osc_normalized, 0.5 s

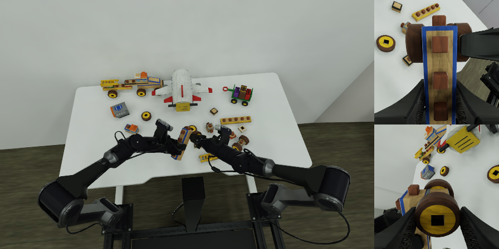R 242 -43 218, 66 62 -42, 11 -63 -77, 51. L 223 24 205, 23 -72 -66, -66 -61 43, 31. Camera -145 19 1007, 50 -3 -87, -7 -100 -1

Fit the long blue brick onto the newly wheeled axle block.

[-0.019, -0.036, -0.122, -0.077, 0.081, -0.016, -0.29, 0.097, 0.047, 0.060, -0.033, -0.060, 0.114, 1.00]
